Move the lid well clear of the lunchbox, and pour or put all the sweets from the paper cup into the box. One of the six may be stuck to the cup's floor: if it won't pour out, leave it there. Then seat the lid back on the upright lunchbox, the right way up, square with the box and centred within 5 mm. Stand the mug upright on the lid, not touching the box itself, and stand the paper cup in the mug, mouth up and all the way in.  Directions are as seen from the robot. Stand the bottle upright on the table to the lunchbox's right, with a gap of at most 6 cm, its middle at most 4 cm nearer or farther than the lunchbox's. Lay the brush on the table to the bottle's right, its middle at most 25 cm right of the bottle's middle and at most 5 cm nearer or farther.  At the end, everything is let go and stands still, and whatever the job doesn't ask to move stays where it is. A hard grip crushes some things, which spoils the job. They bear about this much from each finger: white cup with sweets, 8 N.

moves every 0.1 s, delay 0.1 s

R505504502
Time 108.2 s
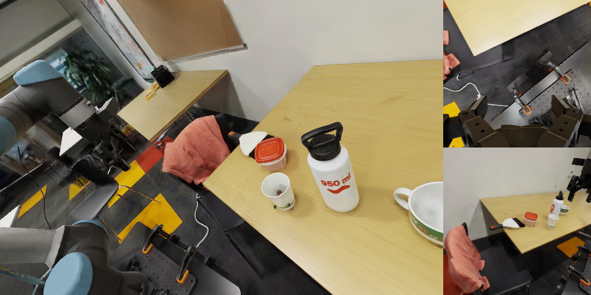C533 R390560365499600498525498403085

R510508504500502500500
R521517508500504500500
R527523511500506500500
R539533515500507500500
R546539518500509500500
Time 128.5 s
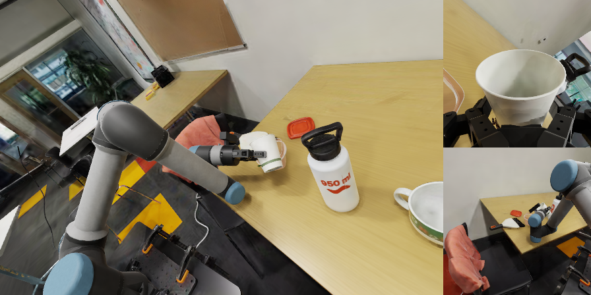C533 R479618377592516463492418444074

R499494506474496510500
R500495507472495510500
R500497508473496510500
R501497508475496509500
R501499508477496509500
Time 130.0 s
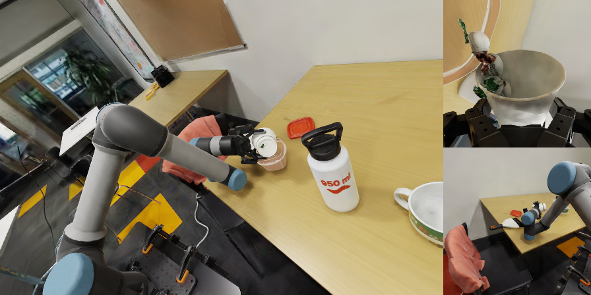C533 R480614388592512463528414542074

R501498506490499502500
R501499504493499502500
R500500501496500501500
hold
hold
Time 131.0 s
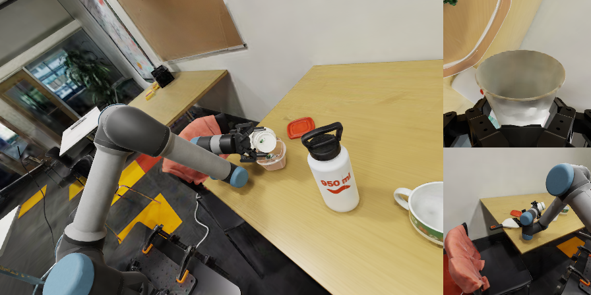C533 R480614390592510463530419551074

R499504488523503494500
R498504484532504491500
R497503482537505489500
R498501482541506486500
R498499483542507485500
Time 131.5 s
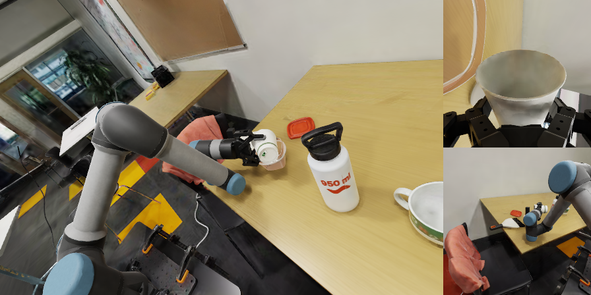C533 R479617384592515463520403510074

R499499485542508484500
R500500486542508484500
R501503485541509484500
R501507483540510486500
R499512478539512488500
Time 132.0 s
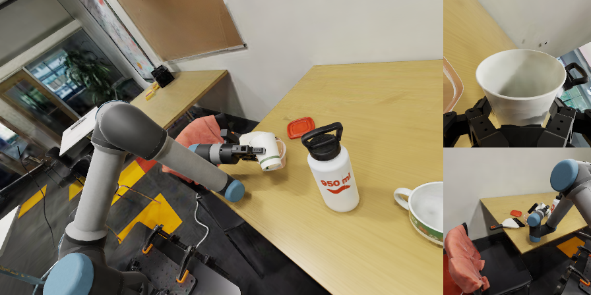C533 R479618378591516462493415447074

R498515475538513490500
R497516470537515491500
R497516468536516493500
R497517468535517494500
R498517469534516494500
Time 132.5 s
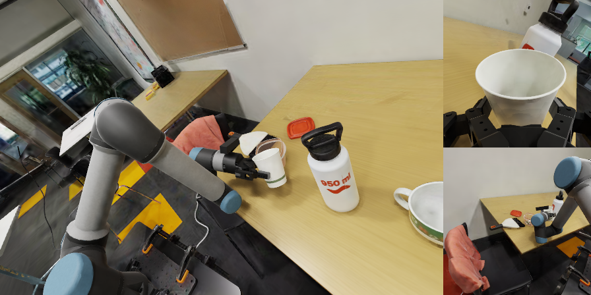C533 R477626366585527455467460414074

R498520474529514495500
R498522477525512495500
R499523485516508497500
R499523489511505498500
R500520495504502499500
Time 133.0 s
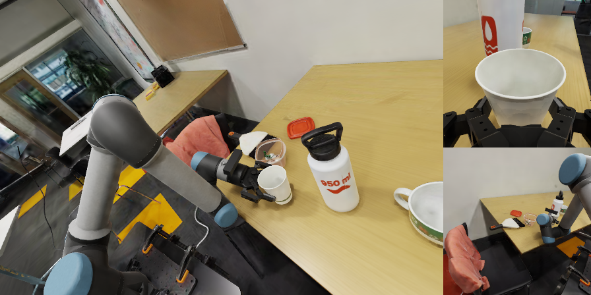C533 R476635356579540453449497414074

R500517497
R500510499
R500506499
R500502499
hold
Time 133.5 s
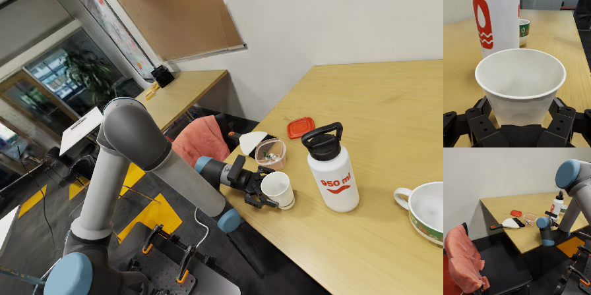C533 R476641355578540453448500414074

hold
hold
R500501499500500500511
R500501499500500500511
R500501499500500500510
hold
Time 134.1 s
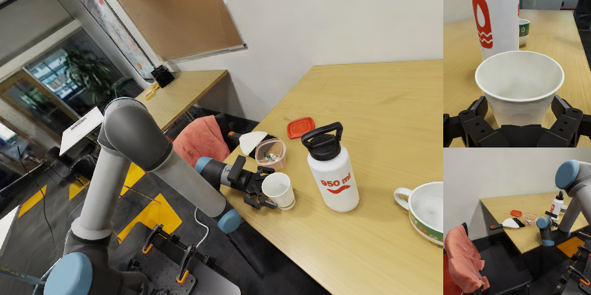C533 R476641355578540453448500414085

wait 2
R496499503
R491498505
R482495511
R475492515
R468486523501500501500
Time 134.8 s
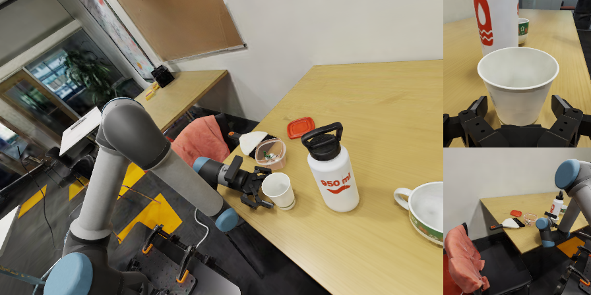C533 R472641357578540452448499414085

R464482527502499503500
R469472534504497507460
R475465537505494510460
R488455543508492516460
R495452545510491520460
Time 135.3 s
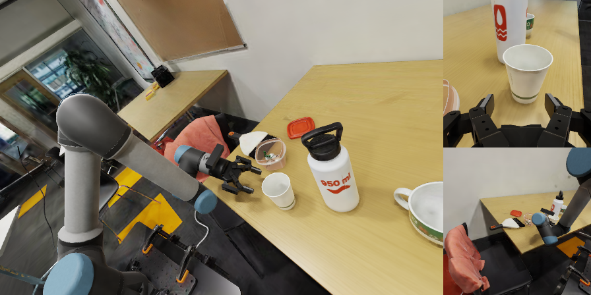C533 R459631371575551458453498412061

R511455548512494523471
R521462548513497524482
R538476549514503524500
R546484548515506524500
R555494548515509524500
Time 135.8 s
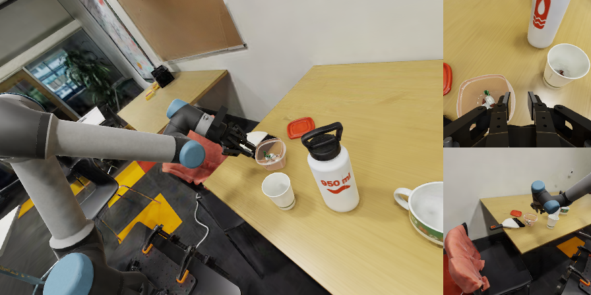C533 R467617392552581475458499409024

R557498547515510525500
R556506546513507525500
R553511545512503523500
R544522542509493520500
R538530539508486517500
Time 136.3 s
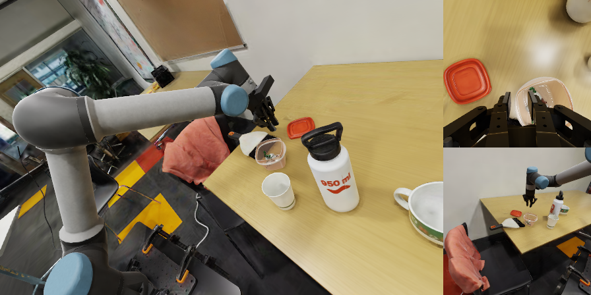C533 R492619413515598490450499414024

R526536531505479512500
R520536525504477508500
R510529516502481504500
R507521512502486503500
R503509506501494502500
